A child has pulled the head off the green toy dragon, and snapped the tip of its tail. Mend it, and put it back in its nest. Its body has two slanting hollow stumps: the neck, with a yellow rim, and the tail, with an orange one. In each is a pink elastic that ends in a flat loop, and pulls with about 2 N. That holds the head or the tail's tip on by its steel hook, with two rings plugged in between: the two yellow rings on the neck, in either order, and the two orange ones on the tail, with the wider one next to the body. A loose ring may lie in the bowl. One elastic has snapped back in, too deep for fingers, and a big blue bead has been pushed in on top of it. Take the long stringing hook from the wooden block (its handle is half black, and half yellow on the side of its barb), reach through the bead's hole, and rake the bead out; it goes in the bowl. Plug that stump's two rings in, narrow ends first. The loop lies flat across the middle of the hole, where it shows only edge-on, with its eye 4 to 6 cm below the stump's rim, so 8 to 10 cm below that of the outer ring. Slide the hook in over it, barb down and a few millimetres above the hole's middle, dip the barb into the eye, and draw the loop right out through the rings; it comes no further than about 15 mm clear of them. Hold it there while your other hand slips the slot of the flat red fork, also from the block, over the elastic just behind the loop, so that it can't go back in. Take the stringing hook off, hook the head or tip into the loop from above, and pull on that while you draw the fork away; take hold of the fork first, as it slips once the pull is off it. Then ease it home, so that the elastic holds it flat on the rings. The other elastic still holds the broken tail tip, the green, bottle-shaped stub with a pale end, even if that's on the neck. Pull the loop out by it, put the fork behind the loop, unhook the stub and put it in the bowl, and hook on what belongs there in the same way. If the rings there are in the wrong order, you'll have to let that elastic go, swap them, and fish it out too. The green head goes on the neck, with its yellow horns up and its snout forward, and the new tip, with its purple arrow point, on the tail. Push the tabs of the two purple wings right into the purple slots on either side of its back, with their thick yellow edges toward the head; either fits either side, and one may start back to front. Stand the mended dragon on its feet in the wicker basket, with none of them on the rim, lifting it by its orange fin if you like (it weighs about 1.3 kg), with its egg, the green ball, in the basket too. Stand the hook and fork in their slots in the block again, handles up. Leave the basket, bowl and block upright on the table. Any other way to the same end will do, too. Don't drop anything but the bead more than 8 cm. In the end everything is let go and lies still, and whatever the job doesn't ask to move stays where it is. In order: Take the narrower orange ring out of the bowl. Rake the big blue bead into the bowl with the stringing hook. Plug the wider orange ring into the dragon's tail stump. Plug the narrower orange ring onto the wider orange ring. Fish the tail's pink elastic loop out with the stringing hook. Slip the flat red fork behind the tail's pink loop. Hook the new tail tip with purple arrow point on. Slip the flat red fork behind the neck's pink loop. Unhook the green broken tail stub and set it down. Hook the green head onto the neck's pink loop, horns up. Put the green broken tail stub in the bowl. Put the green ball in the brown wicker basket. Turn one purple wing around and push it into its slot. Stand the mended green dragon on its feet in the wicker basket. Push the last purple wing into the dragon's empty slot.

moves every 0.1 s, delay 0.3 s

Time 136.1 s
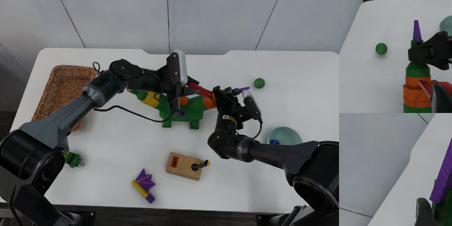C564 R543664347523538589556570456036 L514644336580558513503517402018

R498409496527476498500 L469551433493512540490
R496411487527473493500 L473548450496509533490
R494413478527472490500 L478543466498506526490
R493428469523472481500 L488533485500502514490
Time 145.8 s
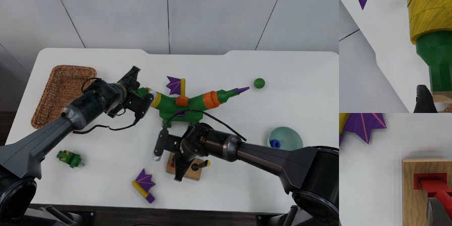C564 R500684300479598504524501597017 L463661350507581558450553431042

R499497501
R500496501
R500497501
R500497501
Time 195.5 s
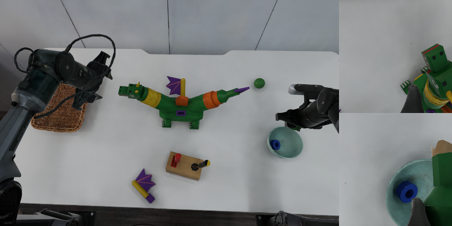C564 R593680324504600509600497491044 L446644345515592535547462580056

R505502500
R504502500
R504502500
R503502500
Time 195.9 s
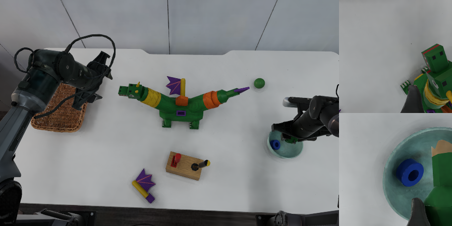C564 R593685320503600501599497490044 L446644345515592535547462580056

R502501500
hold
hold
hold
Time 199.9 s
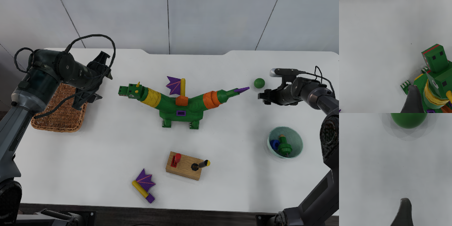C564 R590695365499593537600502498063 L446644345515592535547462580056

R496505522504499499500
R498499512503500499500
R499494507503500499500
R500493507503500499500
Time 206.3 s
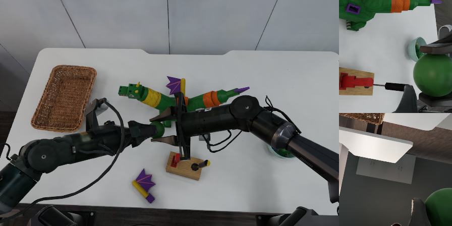C564 R486636307407538501507519402044 L482631303575554537561421492063

R500494496
R501495496
R501497497
R501498498
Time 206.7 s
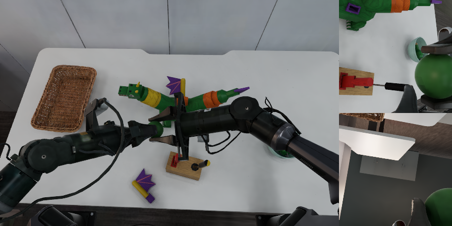C564 R485636308407537502505518402044 L482631303575554537561421492063

hold
hold
hold
hold
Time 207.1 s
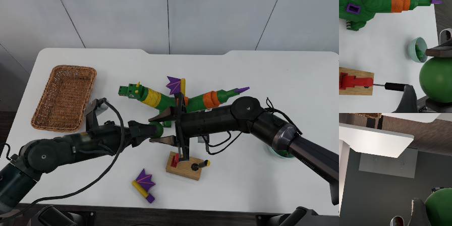C564 R486635307407536501506517402044 L482631303575554537561421492063

L509507505
L518514510
L518514511
L514513510
L507508505
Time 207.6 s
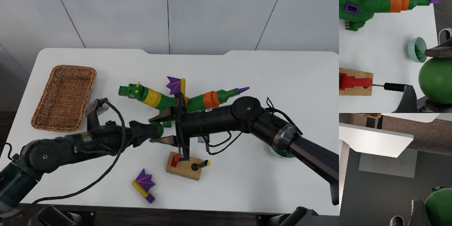C564 R486635307407536501506517402044 L484631303576554537560421492063

L503505502
L500504500
L499503500
L499503499
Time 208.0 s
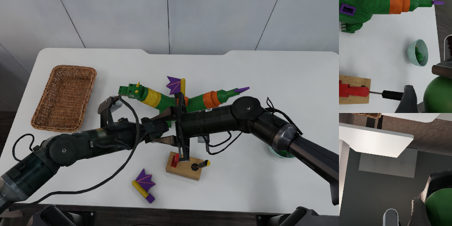C564 R486635307407536501506517402044 L489635307576554537560421493063

L499504499
L499503499
L499502500
hold
L500500500500500500460
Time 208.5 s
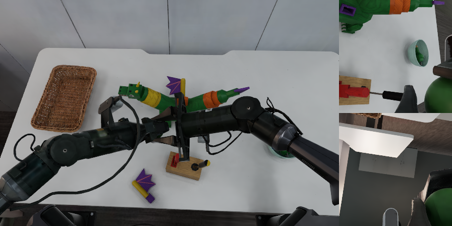C564 R486635307407536501506517402044 L489635307575554537561421493063

L500501500499499500460
L500500500499499500460
L500500500499499500460
L500500500500500500460
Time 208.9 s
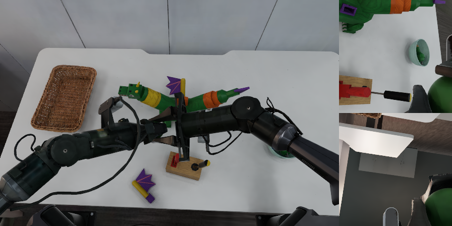C564 R486635307407536501506517402044 L489635306575554537561421492046

L500500500500500500460
R499500501501501499518
R499500501501501499518
R500500501500501500514
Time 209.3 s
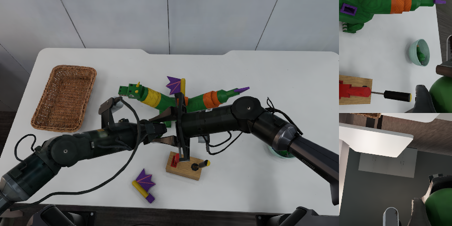C564 R486635307407536501506517402044 L489635306575555537561421492044

hold
hold
hold
R514496501
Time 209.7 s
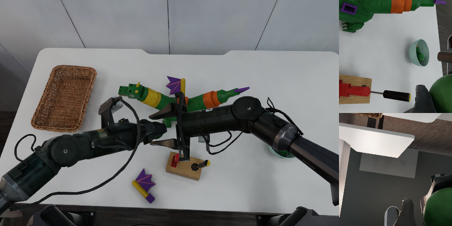C564 R486634307407536502505518402060 L489635306575555537561421493044

R528491501500500499500
R540495503508499495500
R546502503515497491500
R549514507525495485500 L483513519501496506490
R550522511532494480500 L466526538501492512490
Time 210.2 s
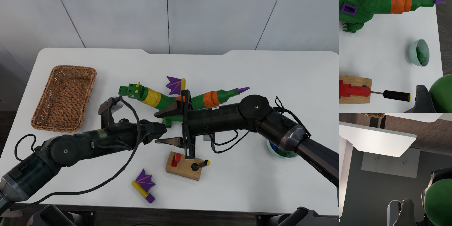C564 R493631309407536504504520402060 L489635306575555537561421493044

R553525512536493476500 L451535549501490517490
R557524513537493474500 L446538549500491519490
R539517510525495482500 L443536546499493518490
R521510506513497490500 L442534545499495517490
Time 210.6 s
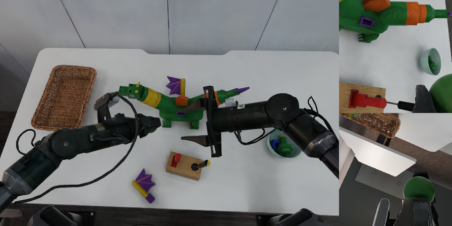C564 R507634311413548512512544411060 L482640314569560542567426496044

R507505503504499496500 L440532543498497516490
R503503502 L439531542497498516490
R502503501 L438530541497500515490
R502502501 L438530541497501515490
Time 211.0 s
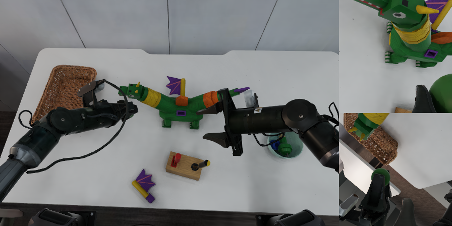C564 R518638313421558521526562426060 L463654330551573546581441504044

R502502501 L438529541498503514490
R501501501 L438529541498505514490
L438528542499507513490
L439528543500508513490
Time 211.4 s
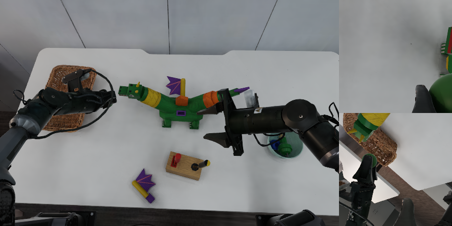C564 R518638313422559521527562426060 L440667347535583544591458507044

L440527545501509513490
L442527546502511514490
L444526549504513515490
L446525551505514515490
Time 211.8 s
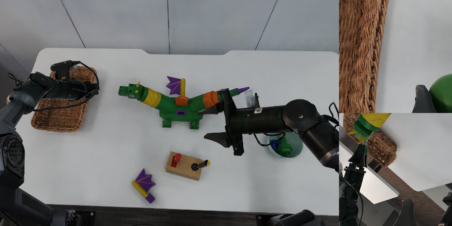C564 R518638313422559521527562426060 L422676360526587542596471501044

L450522556508515517490
L452520559509516518490
L469511539506511512490
L484503517503506506490
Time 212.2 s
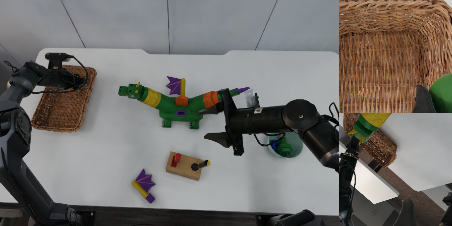C564 R518638313422559521527562427060 L401689380516588544598490484044

L495497503
L498494500
L498494500
L498494500
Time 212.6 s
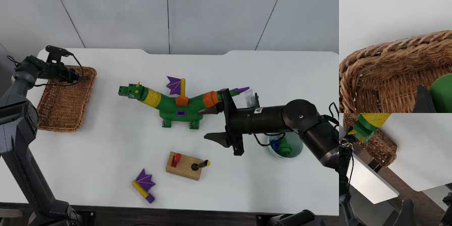C564 R518638313422559521527562427060 L394693390512588547597501474044

L499495500
L498496500
L499497500
L499497500
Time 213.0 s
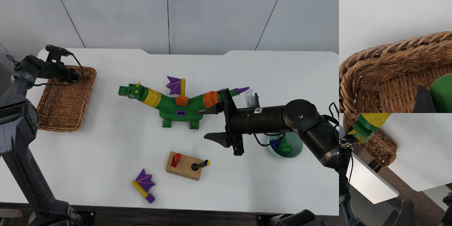C564 R518638313422559521527562427060 L394693390512588547596501473044

L500497500
L500497501
L500498501
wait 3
L499511502500498500490
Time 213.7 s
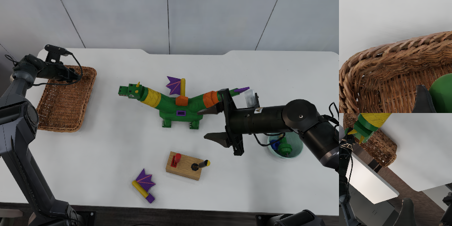C564 R518638313422559521527562427060 L394692390512588547596501473044

L498523503500497500490
L497531504501496500490
L497538503500496499490
L499534501499497499490
L501527500
L501517500
L502511500
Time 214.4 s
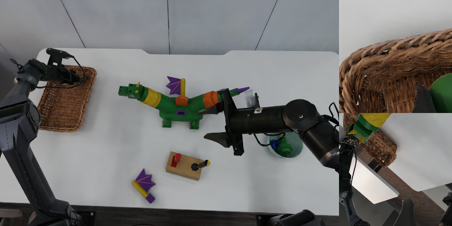C564 R518638313422559521527562427060 L392699391510587548597502477044

L503509500
L503509500
L503509499
L503509499
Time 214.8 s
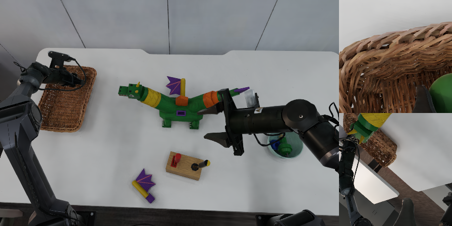C564 R518638313422559521527562427060 L392702391509587548597502477044

L503508499
L503505500
L502502500
hold
hold
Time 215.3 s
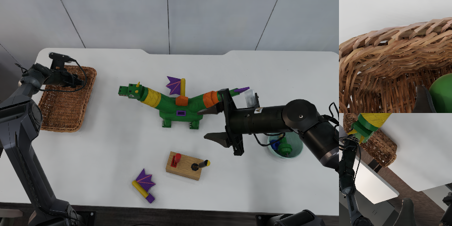C564 R518638313422559521527562427060 L392704391509587548598501478044

L500500500500500500514
L500500500500500500512
L500500500500500500509
hold
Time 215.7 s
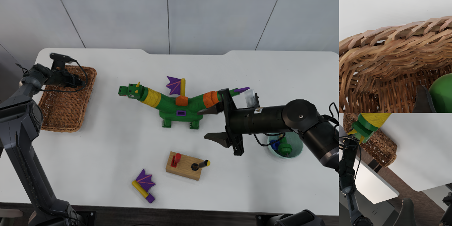C564 R518638313422559521527562427060 L392705391510587548598501478045

hold
hold
R500511513506494488527 L499486495
R499522526512489476527 L498473491
R498529540517486467514 L498462488
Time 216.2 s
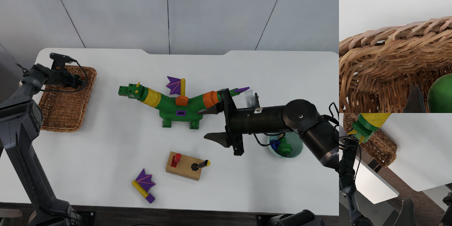C564 R518638313422559521527562427060 L392704391510587548598501478054

R498531547519486465500 L496456487
R496529554521486465500 L495457486
R495528557522486465500 L493459484
R490526560523487465500 L494473487
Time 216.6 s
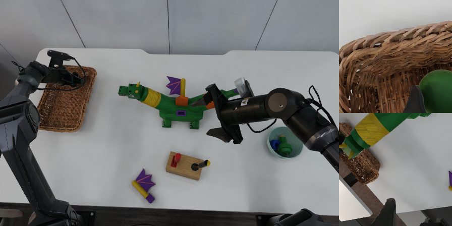C564 R517645324440577522556560443086 L393695389510587549597501477054

R487526561524487465500 L495487491
R481525560525487465500 L496496493
R477525558525487466500 L496500494
R472524553526488466500 L496499495
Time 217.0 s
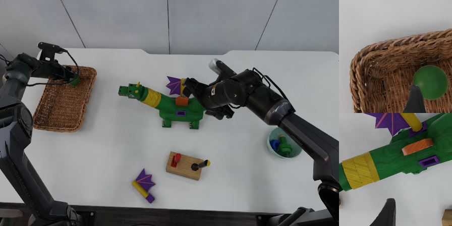C564 R513654339465588533582545466086 L393685387510586549597502477054

R468524549527489467500 L495498495
R476521539520493476500 L496498496
R487519530513497485500 L497498498
R497509518507500493500
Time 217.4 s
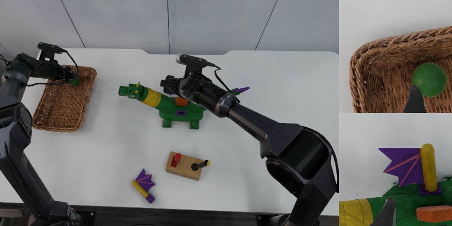C564 R503664357492584554598515490086 L393685386510587548597501477054

R502502510504501497500
R503497505
R503497503
R503498503
